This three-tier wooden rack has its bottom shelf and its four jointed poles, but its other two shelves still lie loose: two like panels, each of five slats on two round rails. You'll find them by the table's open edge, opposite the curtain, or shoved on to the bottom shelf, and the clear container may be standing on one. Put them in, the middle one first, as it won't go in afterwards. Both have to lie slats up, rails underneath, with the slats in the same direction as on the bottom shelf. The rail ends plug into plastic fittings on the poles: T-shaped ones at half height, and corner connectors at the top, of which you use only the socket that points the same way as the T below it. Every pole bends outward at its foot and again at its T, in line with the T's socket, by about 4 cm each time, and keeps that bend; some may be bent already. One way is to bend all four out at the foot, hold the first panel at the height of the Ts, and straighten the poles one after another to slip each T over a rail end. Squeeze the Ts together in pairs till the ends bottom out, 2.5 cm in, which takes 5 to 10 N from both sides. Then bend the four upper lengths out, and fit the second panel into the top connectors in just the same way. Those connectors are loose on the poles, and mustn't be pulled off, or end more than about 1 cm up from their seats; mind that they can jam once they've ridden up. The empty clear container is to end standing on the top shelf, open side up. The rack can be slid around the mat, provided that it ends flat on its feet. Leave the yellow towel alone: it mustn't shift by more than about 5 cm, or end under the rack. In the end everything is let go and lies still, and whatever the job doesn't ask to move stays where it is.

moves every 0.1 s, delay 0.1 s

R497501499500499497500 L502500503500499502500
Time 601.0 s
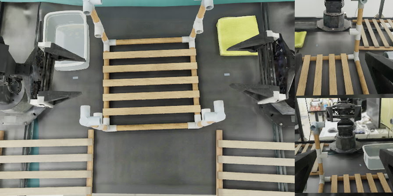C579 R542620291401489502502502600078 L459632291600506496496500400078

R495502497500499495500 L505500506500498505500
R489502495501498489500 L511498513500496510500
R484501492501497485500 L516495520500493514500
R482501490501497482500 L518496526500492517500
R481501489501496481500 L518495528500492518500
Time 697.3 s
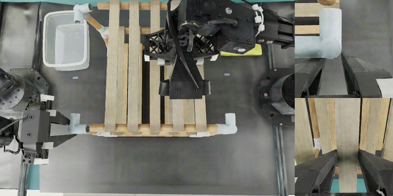C579 R515634299501600500400501501023 L452644259564577499498501400018

L502496500
hold
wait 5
R501501499 L501499500
L502499500
L505498500
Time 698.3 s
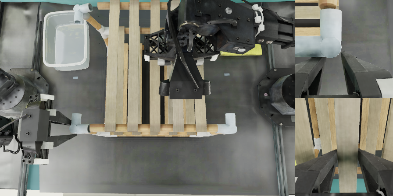C579 R515634299501600500400501501023 L453643259565576499498500400018

L508497500
L507498500
L506498500
L503500500
hold
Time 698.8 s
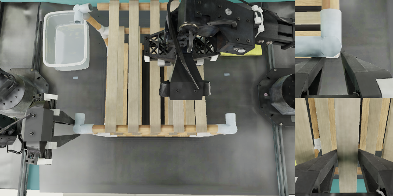C579 R515634299502600500400502501023 L455642259565576499498501400018

R502499500500500499490 L498502500
R501500500 L497502500
R501501500 L496502500
L494503499
R500501500500500498490 L495503499
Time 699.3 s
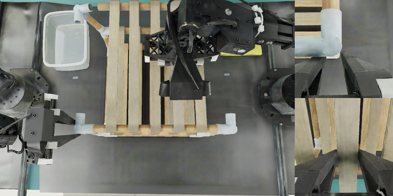C579 R516634299502600500400502501023 L456642260565576499498500400018

R500502500 L495505500
R499502500 L495505500
R498502500 L496505500
R499502500 L496505500
L497505500
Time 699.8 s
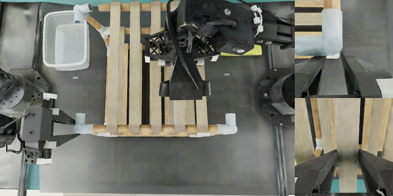C579 R516634299503600500400503501023 L455642260565576499498500400018

L500503500
R499502500 L503501500
L504500499
R499501500 L506498500
L506498500
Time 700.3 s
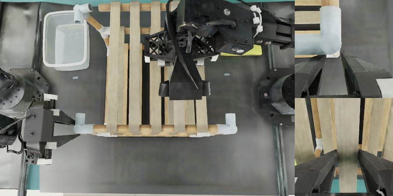C579 R516634299503600500400503501023 L455643259564576499498501400018

R500500500 L505497501
L503497500
L504497500
L504497500
L504497500
L502498500
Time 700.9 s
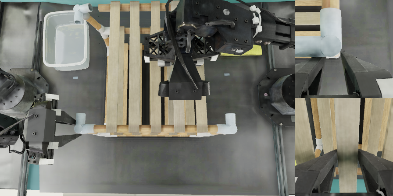C579 R516634299503600500400503501023 L456643259564577499498501400018

L501498500
L501498500
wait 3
L495499502500499500500
R500499500 L490499504
R500498500501500501490 L483501514499500502500
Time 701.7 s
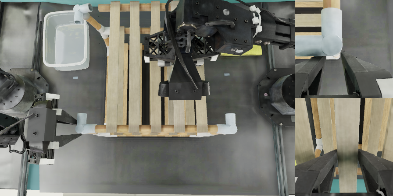C579 R516635299504600500400504501023 L456641260565576500499501400018

R500498500 L477504523499501504500
R500498500 L478508534500501506500
R501498500 L482510540500500507500
R501497499501500502490 L486511536500499506500
R501497500 L487510535500498506500
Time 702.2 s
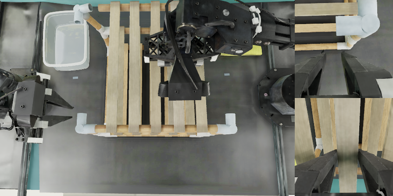C579 R516634299503600501400503501023 L450640274562578498496500400018

R502498500 L488511536500498506500
R502498500 L490510533499497505500
R502498500 L492511534499496505500
R501498500 L492510535499497505500
L493510530499497504500
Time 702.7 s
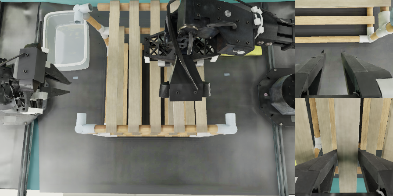C579 R516634299502600502400502501023 L447641290559581500498502400018

L493510530499497503500
L493511531499498503500
L493511528498497503500
L493511529497496503500
L494511530497498503500
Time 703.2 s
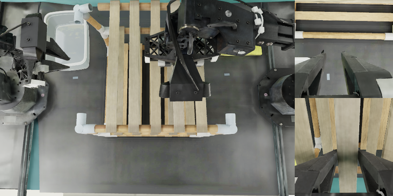C579 R516634299502600502400502501023 L446641305558581504501504400018

L495512528497498503500
L495510529497497501500
L496508530497499500500
L497507529496498499500
L499506531495498498500
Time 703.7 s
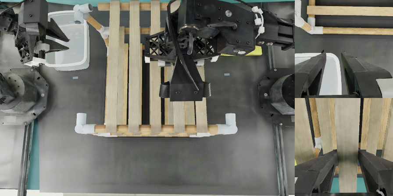C579 R516634299502600502400502501023 L443644319557582506502506400018

L501505533496500497500
L502504527496500497500
L506501527495501495500
L511501527495503494500
L520498523495502494500
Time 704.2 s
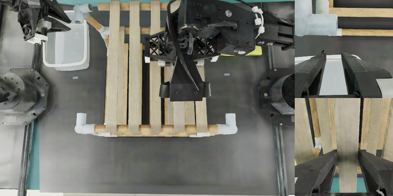C579 R516634299502600502400502501023 L444645335560580503500504400018

L526496516496501494500
L523495505497502496500
L522494498498502497500
L521494495498502498500
L519494494498501498500
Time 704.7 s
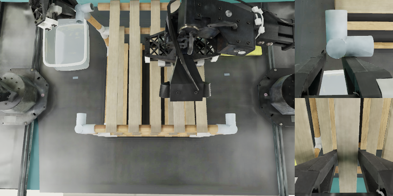C579 R516634299502600502400502501023 L452643341563578502500502400018

L512497493497501498500
L508497494497501498500
L505499494497501498500
L504499493497501498500
R500501501 L502500493497500498500
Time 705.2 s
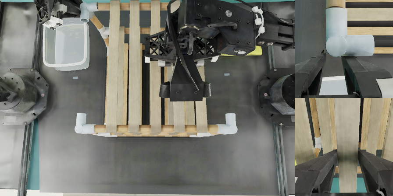C579 R516634299502600502400502501023 L454643341563578501499502400018

L500500493497500498500
R500502500 L499501494
R500502500 L498502494
R500503500499500499490 L498502495
R501504501 L498503495
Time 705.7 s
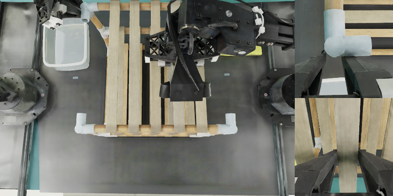C579 R516634299502600502400502501023 L455642340564577501499502400018

R500504500 L498504495
R500504500 L498504495
R501504500 L499502496
R501504500 L500501498
R500505500 L503499499
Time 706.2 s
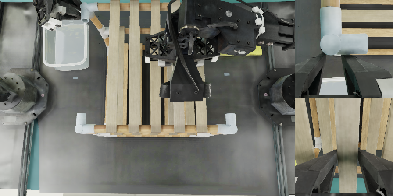C579 R516634299502600502400502501023 L454643339564576499499500400018

R500504500 L505498500
R500503501 L507498500
R500502500 L508497500
R500501500 L508496500
L507496501
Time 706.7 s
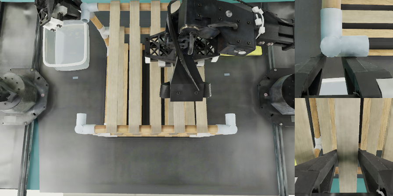C579 R516634298502600501400502501023 L455643339564577499500499400018

L506496500
R500500500 L506496500
L506496500
L505495500
L504496500
L503497500
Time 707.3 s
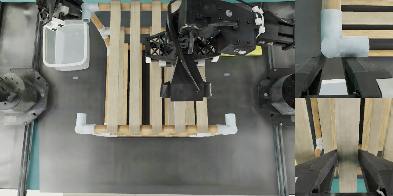C579 R516634298503600501400503501023 L456642339564577499499500400018

L502498500
hold
hold
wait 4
R499499500501500501509
R500498500
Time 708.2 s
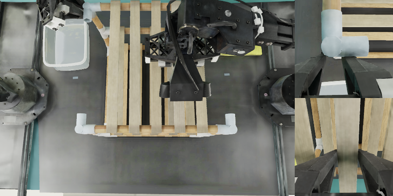C579 R516634298503600501400503501023 L456642339564576500499500400018

R500494501501500500514
R500491501500500500514
R504484503499503501512
R507479506498505502505
R514480512496511504500
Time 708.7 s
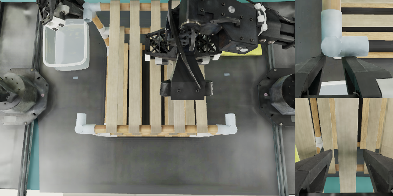C579 R516630298502600500400502502040 L456642339564577499499500400018

R520480519494516506500
R525485523493519507495
R527493523493520507495
R527499521493520506494
R527501520492520506500
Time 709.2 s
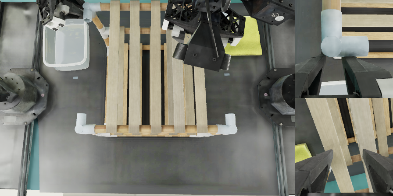C579 R525624307490599492405493529035 L456642339564577499499500400018

R528503519492520506495
R528504519492520506500
R528505518492520507495
R527506518493520507500
R526508518493520506495
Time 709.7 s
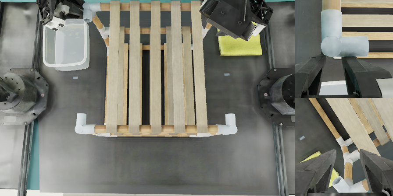C579 R537624316476596487419487557027 L456642339564577499499500400018

R526509517492520506500
R525510516492520506495
R525511517492521506500
R523512516492521506495
R523514516492521506500
